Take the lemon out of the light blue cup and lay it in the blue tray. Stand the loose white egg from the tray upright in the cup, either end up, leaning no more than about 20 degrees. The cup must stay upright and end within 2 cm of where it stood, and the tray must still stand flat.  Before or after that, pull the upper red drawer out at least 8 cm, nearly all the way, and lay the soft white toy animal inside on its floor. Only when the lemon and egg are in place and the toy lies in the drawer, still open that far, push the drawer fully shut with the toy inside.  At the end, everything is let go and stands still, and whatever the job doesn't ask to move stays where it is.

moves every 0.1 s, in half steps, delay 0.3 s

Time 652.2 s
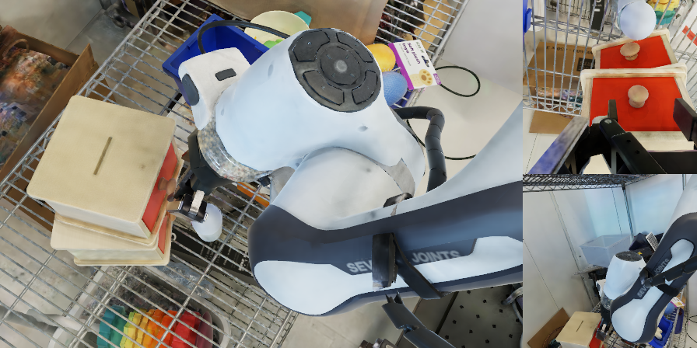C567 R477656315456589512474500403056e589535270

R467536514504502506500
R471520512504502508500
R477510511504502508500
R481506511504502506500
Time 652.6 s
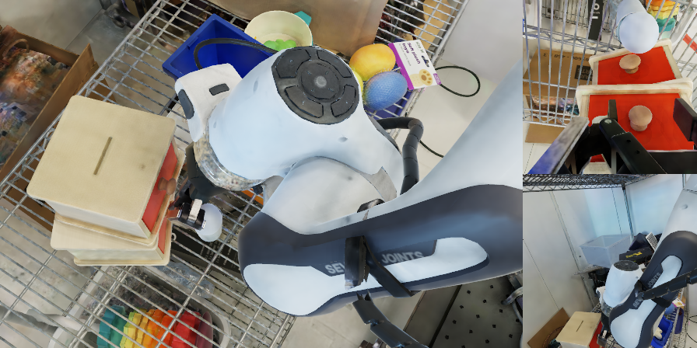C567 R475664315458590510474499403056e585539272

R481504509504502506500
R483506509504502506500
R486506507504502504460
R490508503502502504460
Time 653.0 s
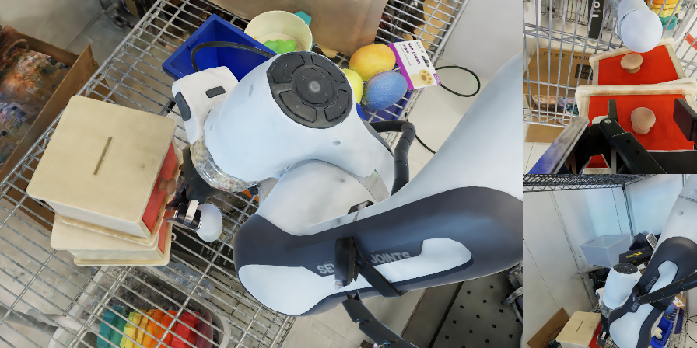C567 R474665316457590511474499403056e584540272

R494504502500500502460
R498500500500500502460
R500498500500500500467
R500496500498500500476
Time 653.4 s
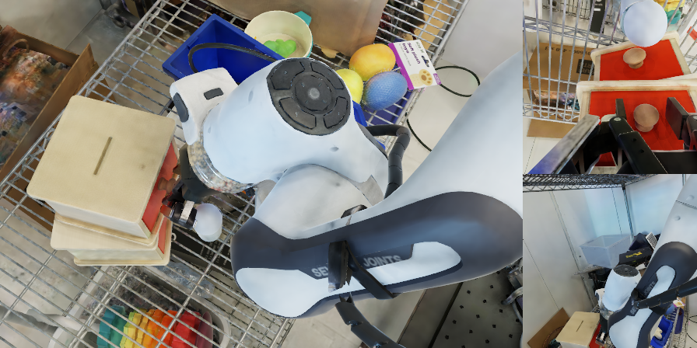C567 R472666317455588513474500404038e583542273

R506496498498500500476
R514496497498500500476
R533496490
R553496485
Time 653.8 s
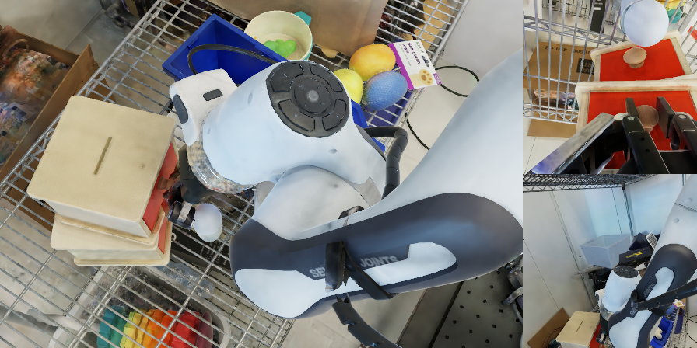C567 R472666317455588513474500404024e582542273

R579496478
R602496472
R616496468
R622494465
R616494466
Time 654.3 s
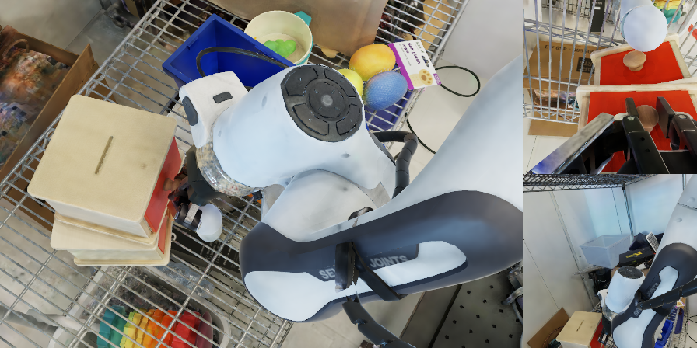C567 R475666316453587513473500404024e584541274

R608492468
R588492473
R571492478
R553492483
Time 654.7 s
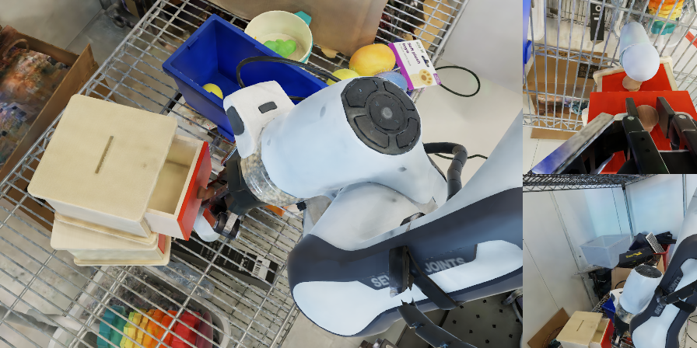C567 R487666313453587513473499404024e590536275

R539492486
R531492488
R527492489
R525492489
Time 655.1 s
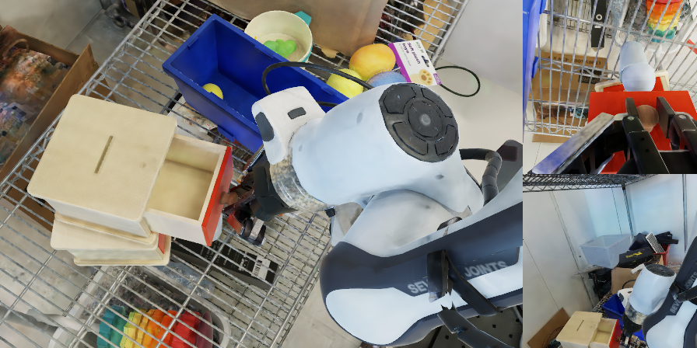C567 R493666312454588512473499404024e593534275

R525492489
R523492491500500498536
R516492493500500498536
R508494494502500500536
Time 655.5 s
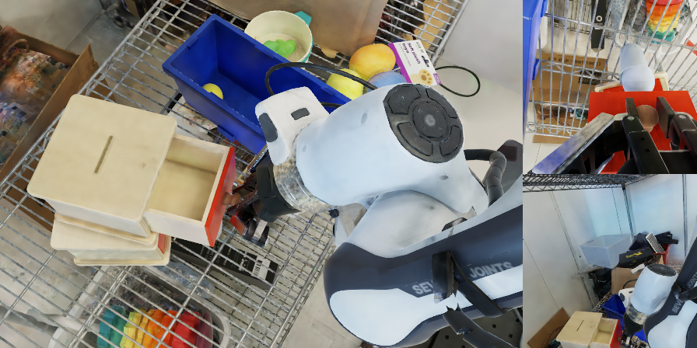C567 R494666311454588512473499404024e594533274

R502496498502498500527
R498500500500500500518
R496504502500500500509
R496504502
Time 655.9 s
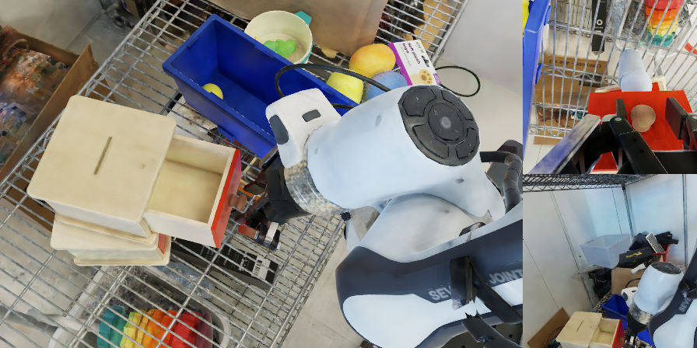C567 R497665310455588512473500404047e596531273

R496504502
R496504502
R496504502
R496504502
R494504502
R504498500
R514490497
R538476498500494496500
R562460498500488494500
R581456517499468482500
R594458535500450470500
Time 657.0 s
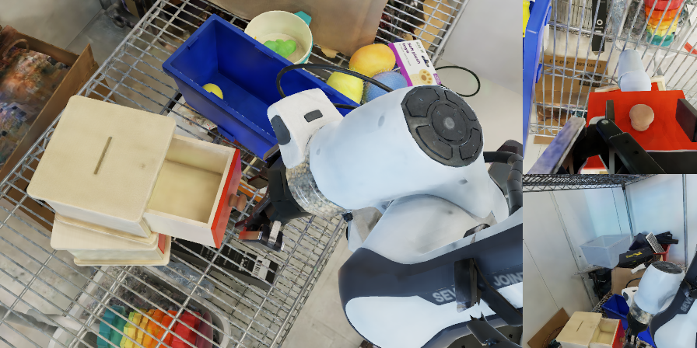C567 R498665310455588512473500404060e597530273

R595466557500434460500
R590474571500424456500
R574484576499418454500
R560490579499416452500
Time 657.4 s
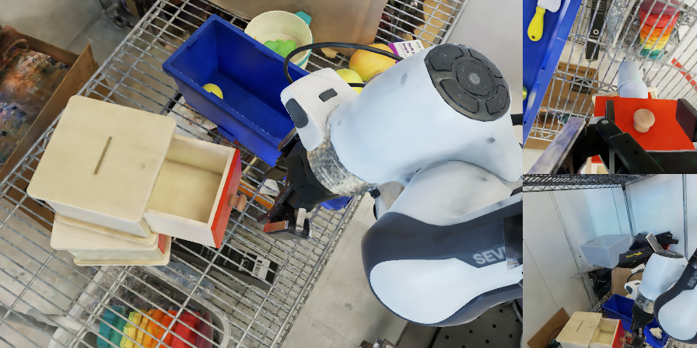C567 R506661312460592505488500401060e605527275

R545500585499416452517
R533514594497416452517
R524528602497418454514
R520538607495418452500
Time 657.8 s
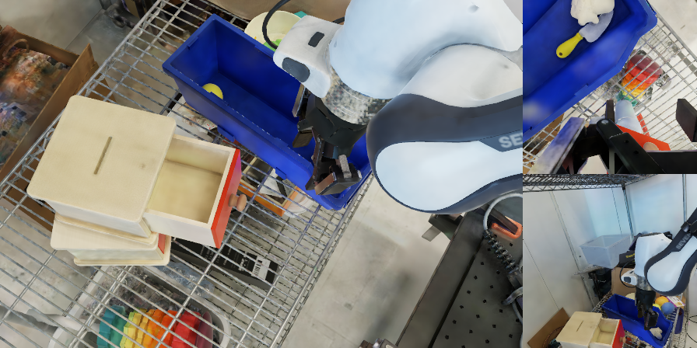C567 R518658323482598494528499404062e611526278

R517556595496430458500
R517570583498440464500
R521594557499462474500
R526608538501476482500
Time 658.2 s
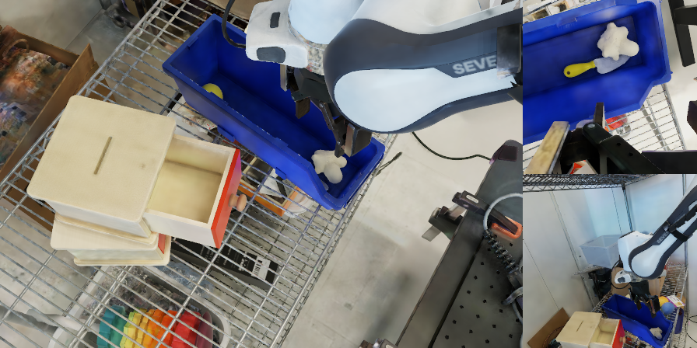C567 R523660335508599491563488423078e607533287

R525596523501488488500
R521576519502494492500
R509542523506496496500
R503516524508496498500
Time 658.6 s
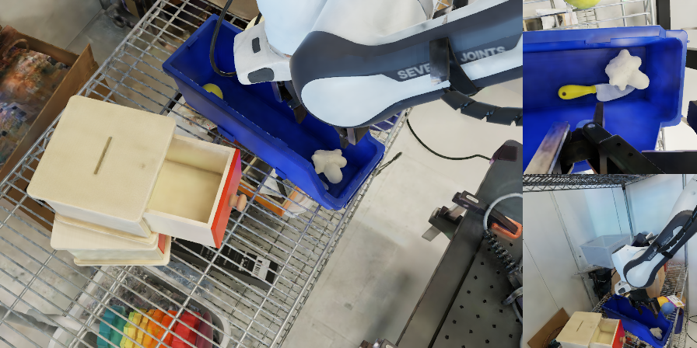C567 R527673340521597491575478437078e600543295

R499500524508498498500
R497496522508498498500
R499496522506498498500
R501498520506498496500
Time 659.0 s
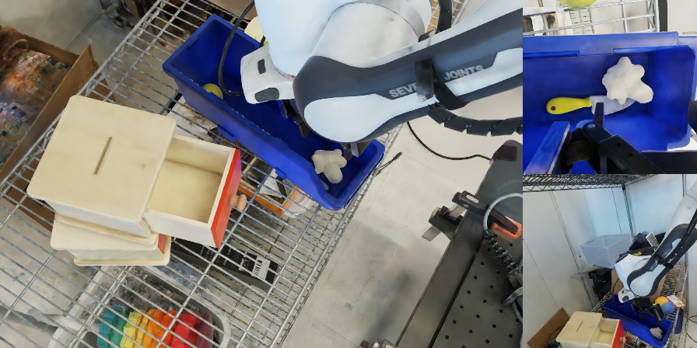C567 R529681340523597490575476439078e599548298

R503498516506498496500
R503500510
R502502504
hold
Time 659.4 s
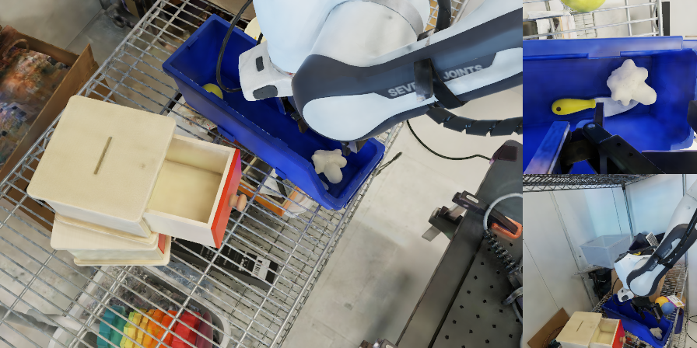C567 R528680342523597492576477439078e598548298

hold
hold
hold
hold
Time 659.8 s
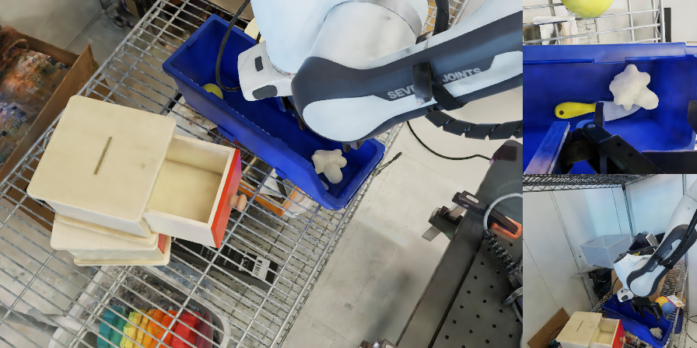C567 R528680343524597494577478440078e598548298

hold
hold
R502506498498492502500
R504514496496486504500
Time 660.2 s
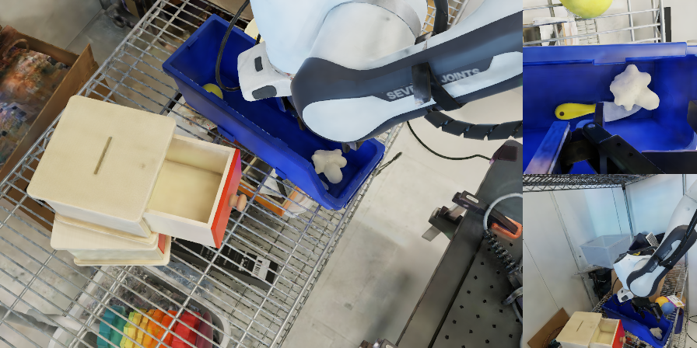C567 R528681343524597494576478439078e598548298

R506534494493468510500
R506552492489454515500
R508572492489456517500
R513582491489464515500
R513578489493478514500
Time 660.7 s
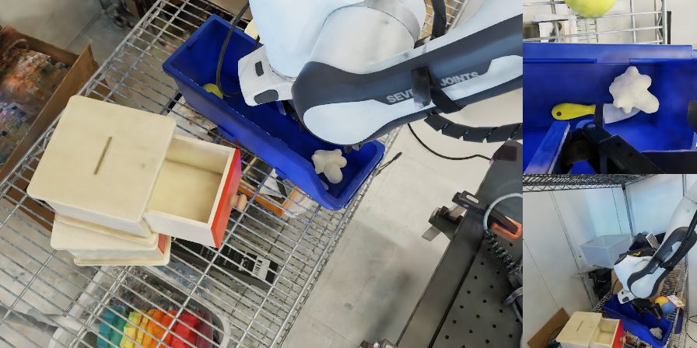C567 R529683343524597495580477445078e598549299

R511570489495486512500
R506550492497490510500
R504532494498492508500
R502514496498494508500
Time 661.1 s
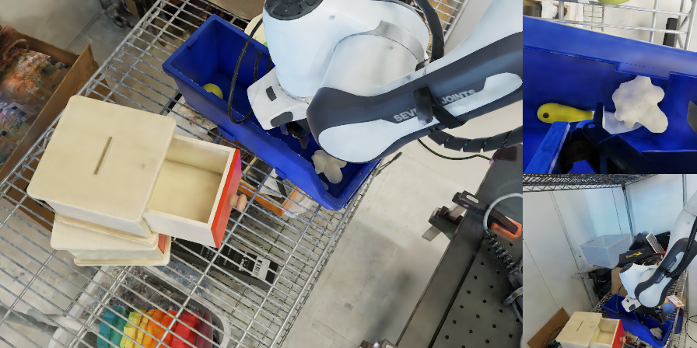C567 R531694343521598494588478458078e597553302

R498504500500494508500
R498498500500496508500
R498498500500496508500
R498498500500496508500
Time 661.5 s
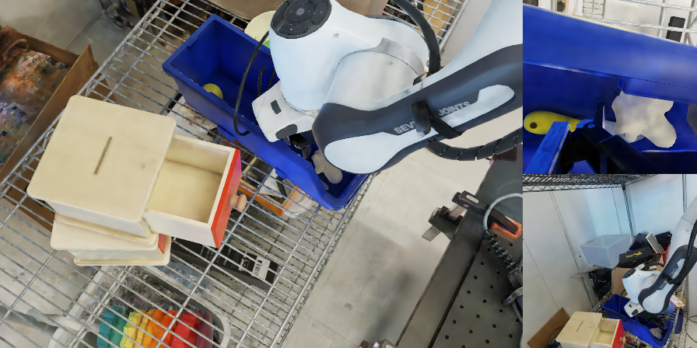C567 R532699342521598494589478460078e597556304

R498498500500496508500
R502498498500496506460
R506498496498498504460
R506496496498498502460
R504494496498500500460
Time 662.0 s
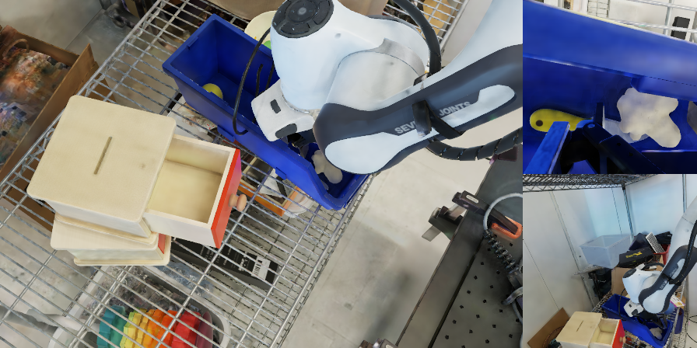C567 R530699342519598494590480461076e597556304

R502492496500500500460
R498492494500500500460
R498494494500500500460
R498496496500500500460
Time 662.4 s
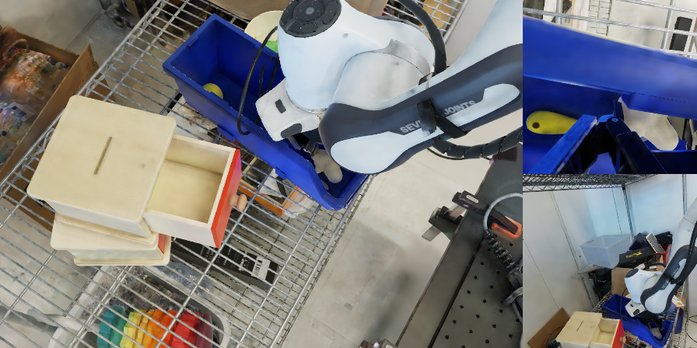C567 R531700342518598494590481462047e598556304

hold
hold
R496492500
R496484500
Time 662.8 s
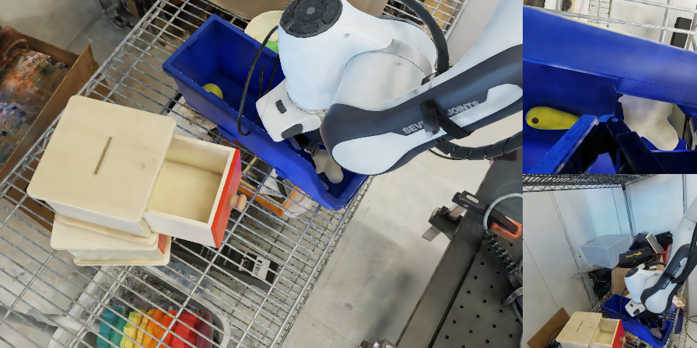C567 R531699342518598494591481462047e598555304

R490452503
R486422503
R482382505
R484352505
R482334503496504496490
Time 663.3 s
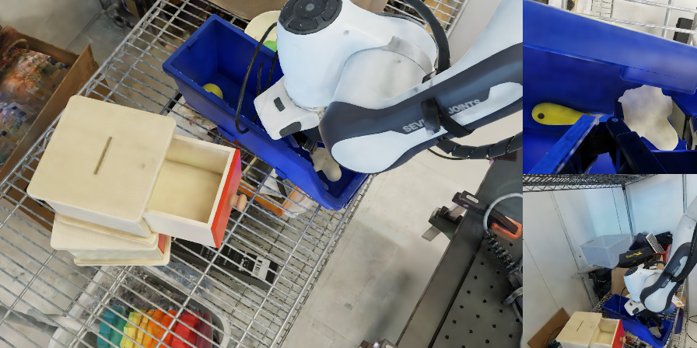C567 R530696342517598495591483462047e599553303

R480328501498508496490
R468340492498526498490
R459354482500544502490
R448370469502566504490
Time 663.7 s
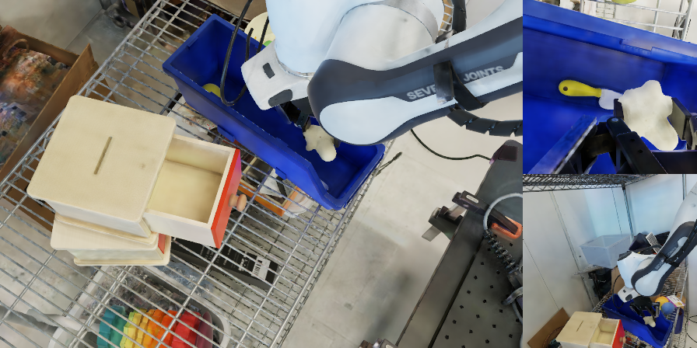C567 R526676343516599495590484461047e601545297

R440382461504580504490
R431400450504588504490
R421412443506592506490
R409440437506594506490
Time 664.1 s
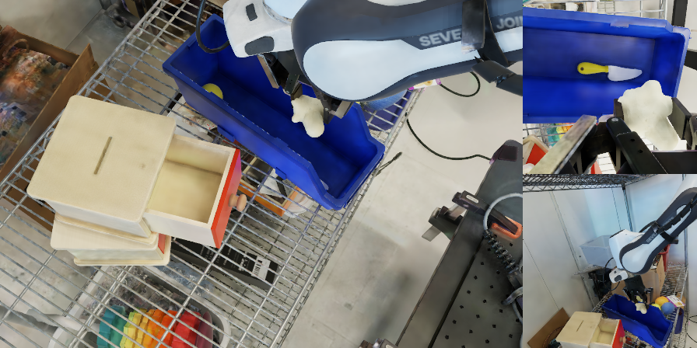C567 R519654341511599494581487442047e604536289

R400464432506596506490
R390486432506598508490
R380500433507598510490
R379504437507594510490
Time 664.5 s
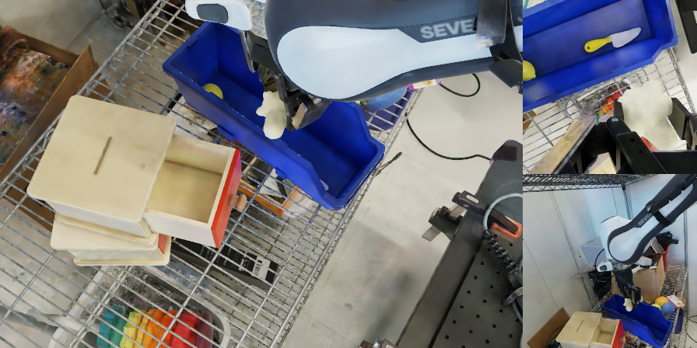C567 R508642332504600494548493413047e603532282

R379506439507592510490
R398508456506574508490
R417510471504558506490
R444512495502538502490
